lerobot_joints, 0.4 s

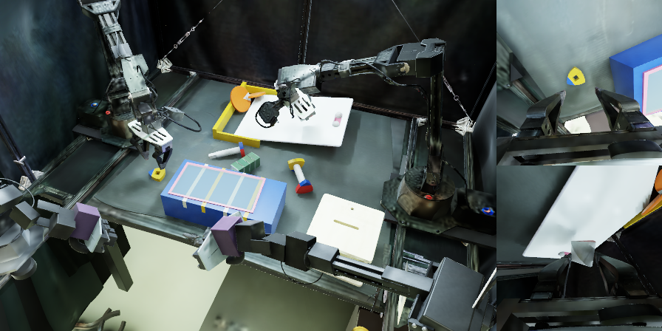R joints -6 16 6 -38 75 -42, 167 -78 129, 59 -12 -80, 56 78 29, 47. L joints -38 -12 46 1 53 -110, -159 271 67, -2 -3 -100, -32 -95 4, 62. Camera -799 -279 800, 68 27 -68, 37 -93 0
{"right_j1.pos": -6.3, "right_j2.pos": 16.1, "right_j3.pos": 6.4, "right_j4.pos": -38.0, "right_j5.pos": 75.3, "right_j6.pos": -41.7, "right_grip.pos": 75, "left_j1.pos": -37.5, "left_j2.pos": -12.1, "left_j3.pos": 45.6, "left_j4.pos": 0.7, "left_j5.pos": 53.1, "left_j6.pos": -110.1, "left_grip.pos": 99}

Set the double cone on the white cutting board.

{"right_j1.pos": -5.5, "right_j2.pos": 14.8, "right_j3.pos": 12.9, "right_j4.pos": -48.5, "right_j5.pos": 71.8, "right_j6.pos": -39.6, "right_grip.pos": 5, "left_j1.pos": -37.1, "left_j2.pos": -11.1, "left_j3.pos": 46.1, "left_j4.pos": 0.2, "left_j5.pos": 53.0, "left_j6.pos": -110.4, "left_grip.pos": 100}
